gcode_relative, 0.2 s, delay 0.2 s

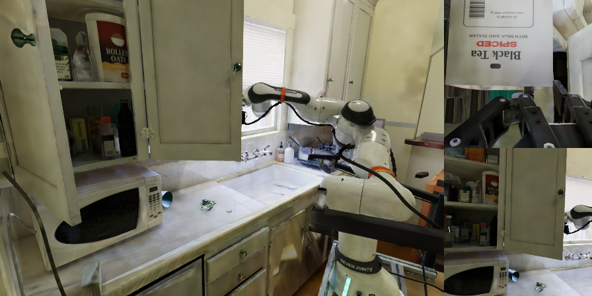R 700 -105 494, 66 59 -45, -67 75 0, 28. Camera 1 806 632, 53 -81 -24, -84 -55 0

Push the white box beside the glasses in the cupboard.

G91 G1 X-16.6 Y-9.6 Z-2.5 A1.0 B0.7 C-3.3 S27.7
